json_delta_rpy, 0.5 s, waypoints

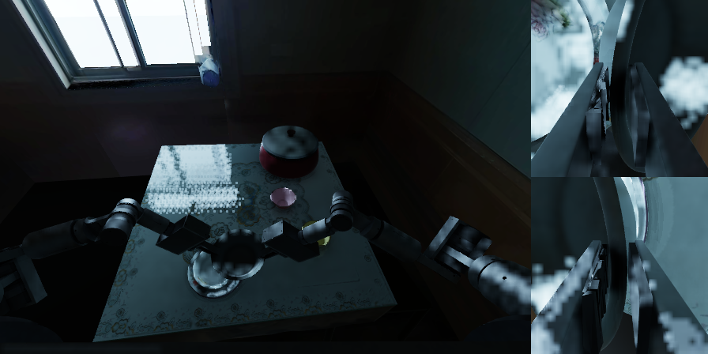R 419 4 147, 5 69 -72, -4 -72 -69, 10. L 431 164 148, -4 -69 -72, -4 -72 69, 10. Base. Camera 59 0 864, 71 -1 -70, 0 -100 0

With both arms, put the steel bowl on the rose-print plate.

{"right": {"position": {"x": -5.3, "y": 65.5, "z": -24.4}, "rotation": {"roll": 0.3, "pitch": 0.0, "yaw": -3.8}, "grip": 0.00}, "left": {"position": {"x": 5.3, "y": 64.1, "z": -24.3}, "rotation": {"roll": -0.4, "pitch": 0.0, "yaw": -3.8}, "grip": 0.00}}
